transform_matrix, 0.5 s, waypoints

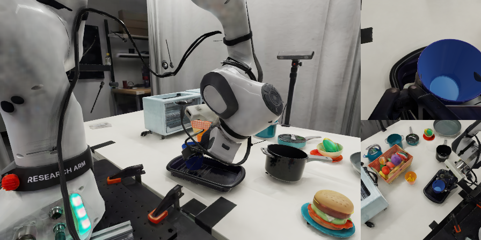R 385 16 64, 12 75 -65, 99 -17 -2, 71. Camera -58 -401 351, 66 71 -26, 73 -69 -3
matrix: 0.125 0.985 0.115 0.385 0.635 -0.169 0.754 0.016 0.762 -0.021 -0.647 0.064; gripper: 0.071

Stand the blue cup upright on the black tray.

matrix: 0.128 0.985 0.113 0.387 0.622 -0.169 0.765 0.020 0.772 -0.028 -0.635 0.049; gripper: 0.031
